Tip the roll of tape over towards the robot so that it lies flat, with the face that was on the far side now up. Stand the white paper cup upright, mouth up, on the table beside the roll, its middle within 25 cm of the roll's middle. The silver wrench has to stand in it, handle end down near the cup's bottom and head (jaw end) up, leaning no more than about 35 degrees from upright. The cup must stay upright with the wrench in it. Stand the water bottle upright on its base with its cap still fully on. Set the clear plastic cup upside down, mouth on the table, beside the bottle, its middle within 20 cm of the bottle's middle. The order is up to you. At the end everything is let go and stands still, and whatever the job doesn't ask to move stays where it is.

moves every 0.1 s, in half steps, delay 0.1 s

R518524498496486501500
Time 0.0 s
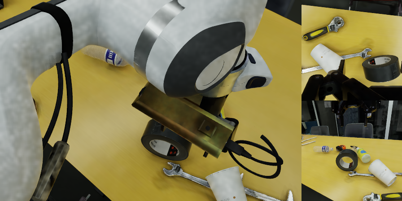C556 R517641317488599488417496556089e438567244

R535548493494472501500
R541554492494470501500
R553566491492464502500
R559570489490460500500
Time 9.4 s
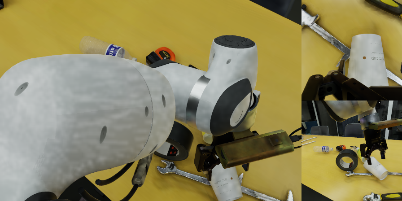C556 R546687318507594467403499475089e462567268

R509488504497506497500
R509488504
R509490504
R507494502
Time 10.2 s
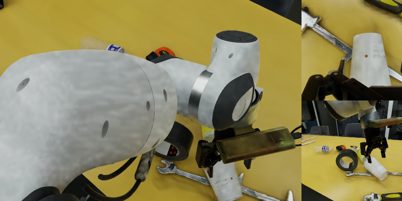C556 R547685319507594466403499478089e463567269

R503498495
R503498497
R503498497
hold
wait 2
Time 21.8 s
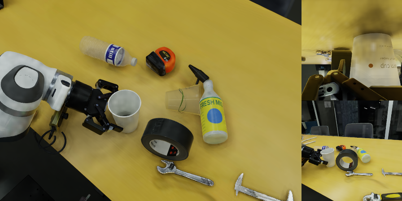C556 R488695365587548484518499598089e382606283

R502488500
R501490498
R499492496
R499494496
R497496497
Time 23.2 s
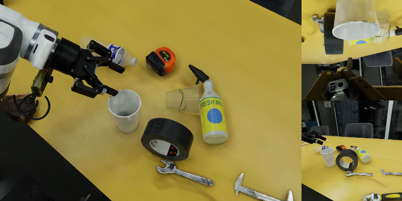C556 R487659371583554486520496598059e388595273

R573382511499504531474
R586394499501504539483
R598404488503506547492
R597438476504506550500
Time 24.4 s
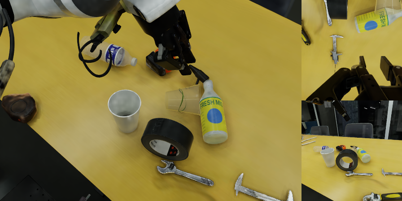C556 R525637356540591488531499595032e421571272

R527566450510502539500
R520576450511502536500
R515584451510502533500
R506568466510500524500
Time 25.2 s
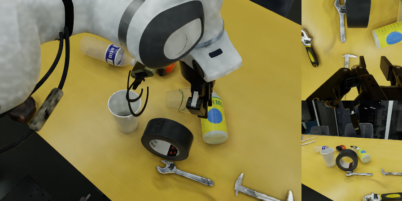C556 R531655341516598492535502594032e431568270

R500574473511500512500
R498580474511500510500
R494588468511500510500
R494574475508500508500
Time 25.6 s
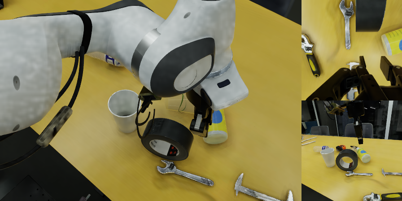C556 R532667335509599494535502593032e434567270

R494576475508500508500
R492578475508500508500
R491584473510500508500
R492574477510500506500
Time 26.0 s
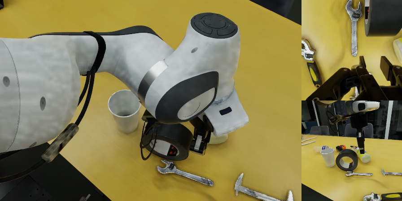C556 R531678330505600495536503593032e437567270

R493566479508500506500
R494558483507500504500
R494550485507500504500
R497544488507500504500
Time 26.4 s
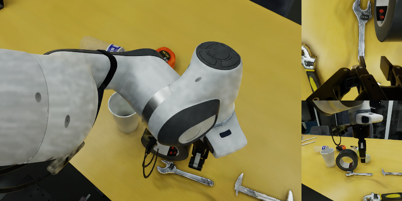C556 R530686326502600496536503593032e441566270

R498538490507500502500
R499532494507500502500
R499528494506500500500
R499524494506500500500
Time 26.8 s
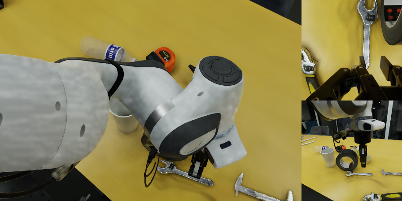C556 R530690325500600497536503593032e443566270

R499524494506502500500
R499524494506502500500
R499520496506502500500
R500514498506500500500
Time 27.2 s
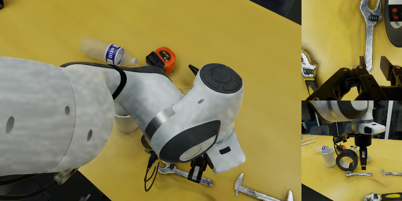C556 R530693324500600497536503593032e445566270

R500510500
R502506500
R500506500
R500506502
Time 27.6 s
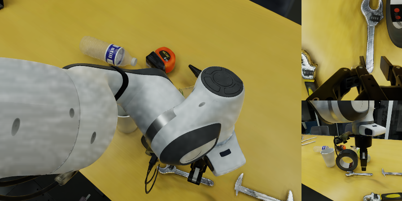C556 R530693324499600499536501593032e445566270

R500504500
hold
hold
hold
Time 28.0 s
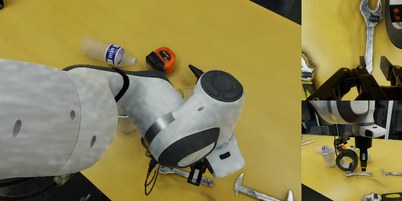C556 R530694324499600500536500593032e445566270

hold
hold
R505528497
R510558498
R510568498
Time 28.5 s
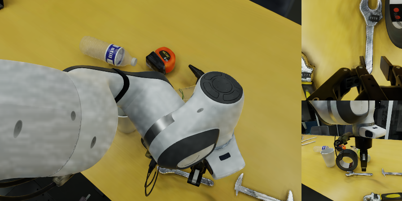C556 R530697323501600501536499593033e448566270

R508566498
R505554503
R503534505498500500468
R504518507496500499468
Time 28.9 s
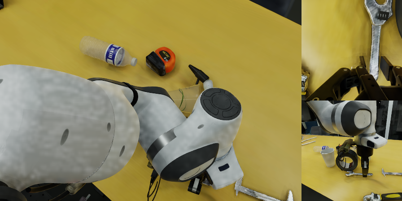C556 R531704323499600502535499594025e454566270

R503508505496500499471
R501508506496500499481
R501508504496502499484
R501508504496502499484
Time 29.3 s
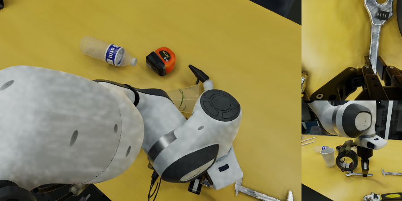C556 R531704323500600501535499594017e455566271

R501508504498502500484
R501508504
R501508504
R500508502
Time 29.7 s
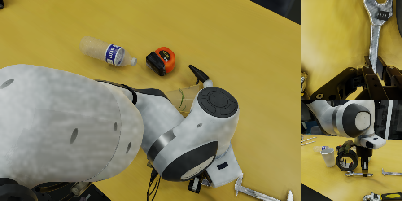C556 R531704323501600500535500594017e454566271

R499508502
R487508483
R475508465
R464508447
R454508429
R446508415
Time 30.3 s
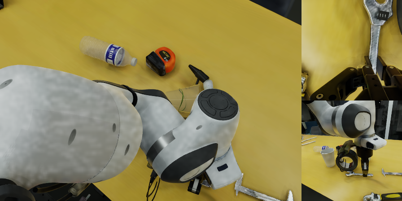C556 R530704320501600501536499593017e453566270

R438508408
R443508421
R500500500500500500490
hold
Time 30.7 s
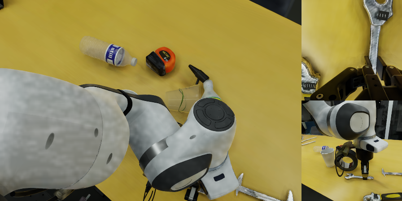C556 R529704317501600501537499593017e450566270

R508500517
R508500517
R507500513
R504500509
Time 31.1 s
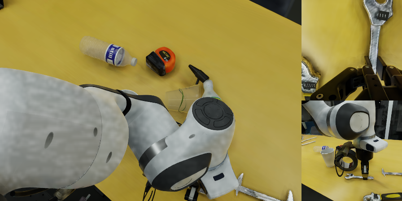C556 R529704318502600500536499593017e450566270

R504500507
R501500506
R501500506
R501500506
R501500504
hold
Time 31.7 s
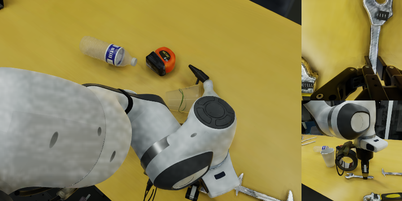C556 R530704319502600501536499593017e451566270

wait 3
R497492497
R496484493499500504490
R488484470
R481482447
R476486428
R469488417
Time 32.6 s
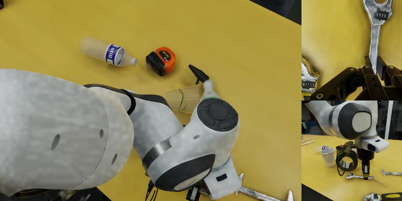C556 R530704315500600501538499593017e449566270

R466494430
R466498447
R469498466
R473498476
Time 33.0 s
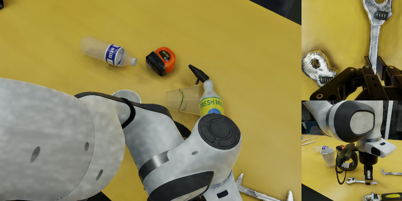C556 R529704309500600500538499593017e447566269

R474498480500496502518
R477498481500496502518
R477498481500498502518
R500500500500500500510
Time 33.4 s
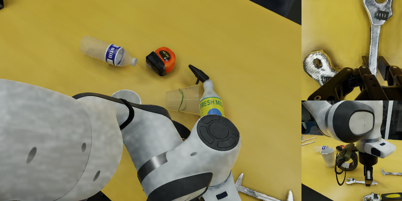C556 R529704309500600500538500593034e446566269

R500500500
hold
hold
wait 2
R488478503500498500522
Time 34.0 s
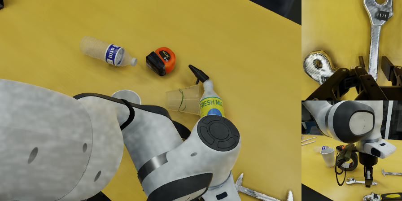C556 R529704309500600500538500593037e446566269

R477456508500498500522
R449458519500494500519
R426460525500490500510
R413468524500490498500
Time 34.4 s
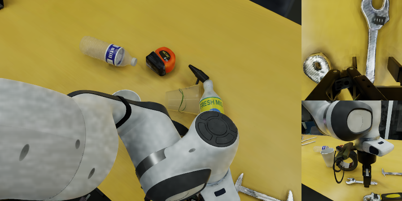C556 R524702313499600501535500594057e442566268

R426474510498492499500
R433478504498494499500
R440480500500496498500
R445482501500496500500
